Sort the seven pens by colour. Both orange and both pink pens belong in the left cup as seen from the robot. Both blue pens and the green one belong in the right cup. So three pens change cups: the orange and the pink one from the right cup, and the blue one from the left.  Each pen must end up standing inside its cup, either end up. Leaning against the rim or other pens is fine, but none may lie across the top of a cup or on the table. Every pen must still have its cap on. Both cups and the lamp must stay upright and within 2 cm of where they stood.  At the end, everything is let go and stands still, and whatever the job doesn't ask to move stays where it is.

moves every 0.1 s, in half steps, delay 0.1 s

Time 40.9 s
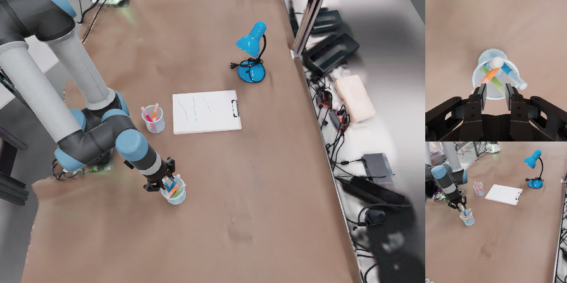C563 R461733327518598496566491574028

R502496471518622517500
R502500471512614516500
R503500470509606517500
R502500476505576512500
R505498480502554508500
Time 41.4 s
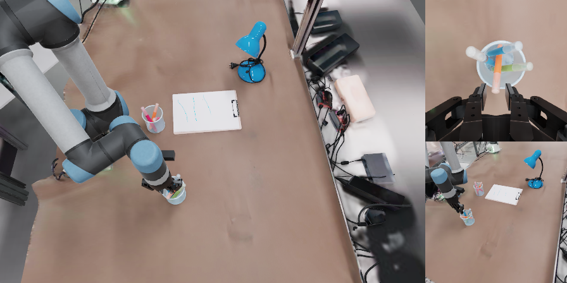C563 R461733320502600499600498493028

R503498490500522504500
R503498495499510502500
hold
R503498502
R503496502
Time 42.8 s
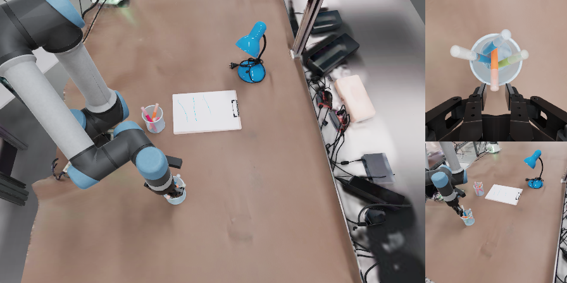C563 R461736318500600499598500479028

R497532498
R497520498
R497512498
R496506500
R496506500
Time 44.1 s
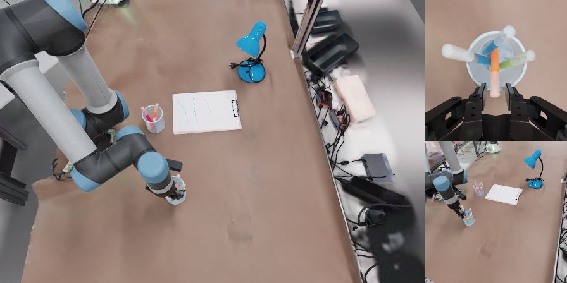C563 R461741318500600500598500479027

R498486492500500500473
R497474485500500500486
R494448469500500500486
R495430460498500499486
R491396439
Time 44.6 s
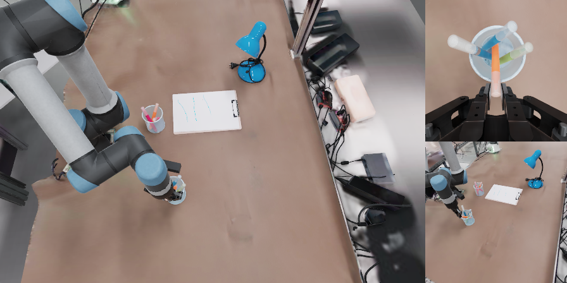C563 R460736315499600501598501479014

R489378427
R486372432499506502490
R486384448499510502490
R474402501498520503490
R463414541496524502490
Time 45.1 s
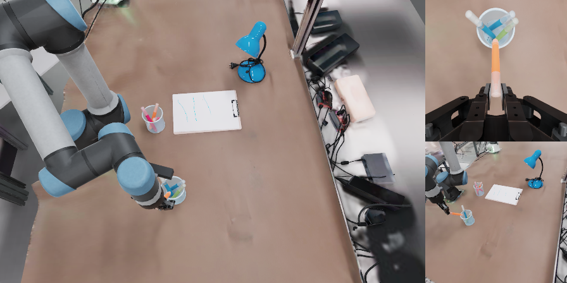C563 R457712303499600501597502475014

R449432598494534506490
R446444623493540508490
R444462647492548509490
R446468651491550508490
R446476651491552508490
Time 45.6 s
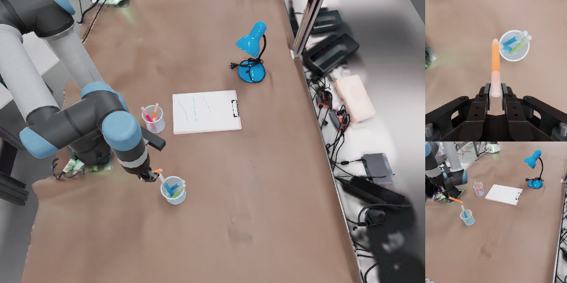C563 R446699325493600498585505447014

R446478651491554508490
R444482650489554507490
R445486653489554507490
R443490652487550506490
R442494654487548506490
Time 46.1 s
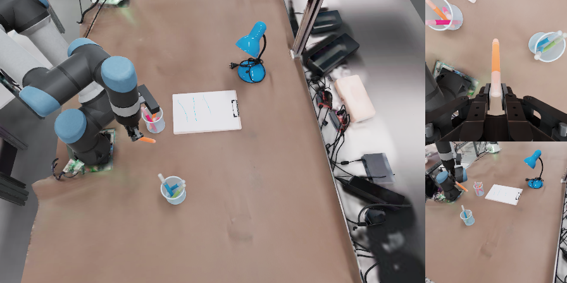C563 R434695358485599495554504416014

R442504654487542506490
R443512652490540506490
R449532634491528504490
R453546618495520501490
R469552579497508501490
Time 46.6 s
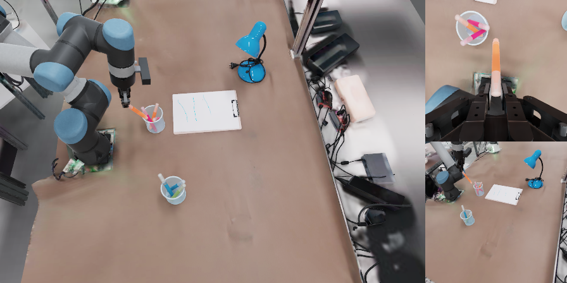C563 R422698391479597492526498403014

R480544551
R492524518
R494510510
hold
hold
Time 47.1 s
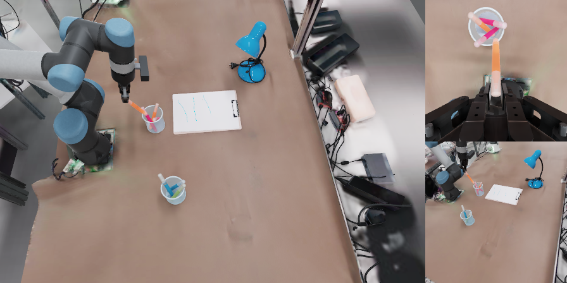C563 R419705399478597493523498403014

R499514502
R496526502499496502490
R502552504
R509566505
R522582506
R529582505
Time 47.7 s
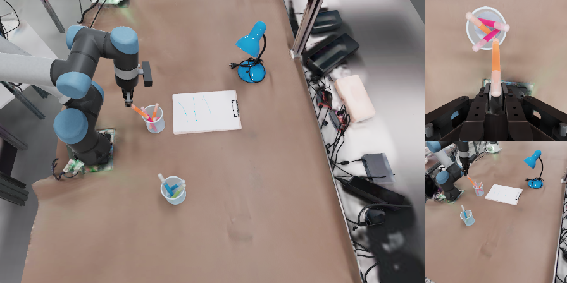C563 R420714400478597492524498403014

R534584508
R533582507
R527570509
R522556506
R515538506
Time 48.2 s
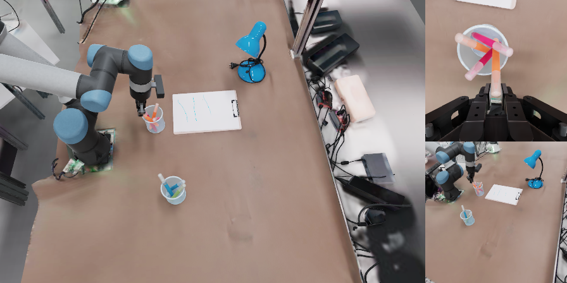C563 R427732401478597492524497403014

R511532504
R505518503
R501508503
hold
hold
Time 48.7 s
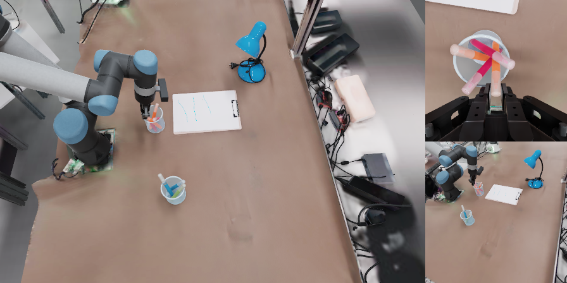C563 R429737401477597492524498403014

R499500502500498500514
R499500502500498500514
R499486502500498500514
R500472500500500500507
R502438501500500500522
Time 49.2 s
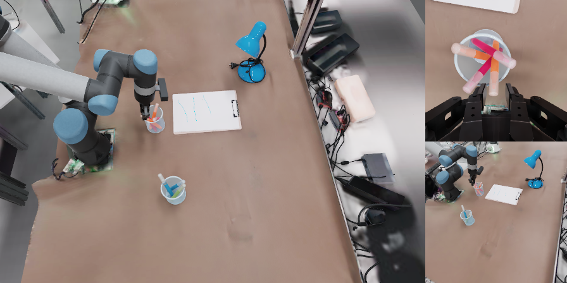C563 R429736401477597492525498403028

R502416501498500499522
R503398499498500499540
R503398499498500499540
R503418499500500500534
R503440499501500498522
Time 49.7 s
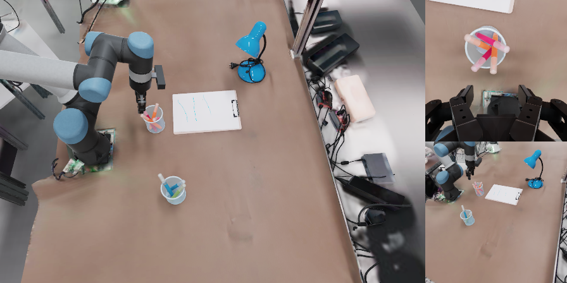C563 R429717401477597491525497403069

R501472498501500498510
R501486498
R501496498
R501496498
R502496497
R504496498
R503498499
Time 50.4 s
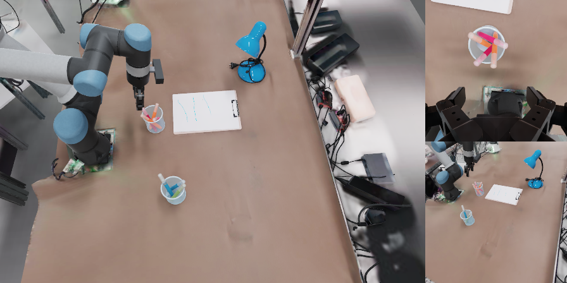C563 R429712401477597492525497403084

hold
hold
hold
hold
hold
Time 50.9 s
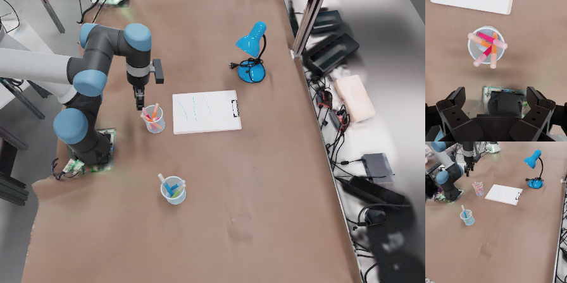C563 R429712401477597492525497403084

hold
hold
hold
hold
hold
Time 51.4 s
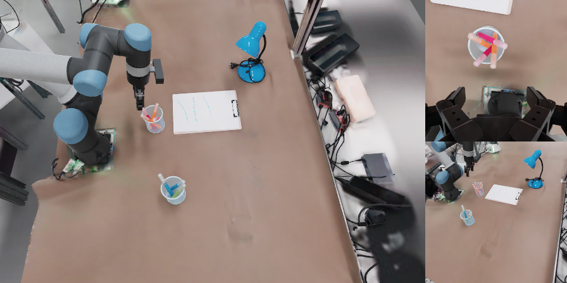C563 R429712401477597492525497403084

hold
hold
hold
hold
hold
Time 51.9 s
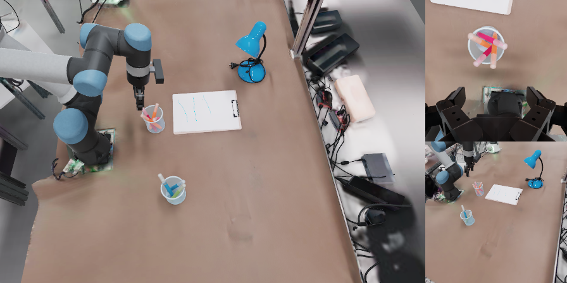C563 R429712401477597492525497403084

done
